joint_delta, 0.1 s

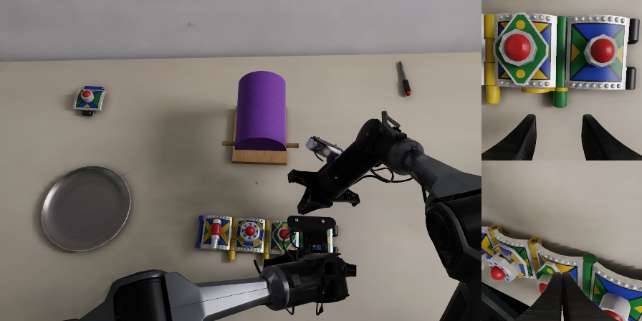R joints 6 115 -66 38 63 -7, 282 -109 66, -27 51 -81, -13 -86 -50, 0. L joints -75 123 -91 16 60 -79, 164 -102 67, 26 1 -97, -5 -100 -3, 36. Camera 10 -1 872, 43 3 -90, 1 -100 -3

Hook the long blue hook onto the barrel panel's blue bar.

L516482494496487520513
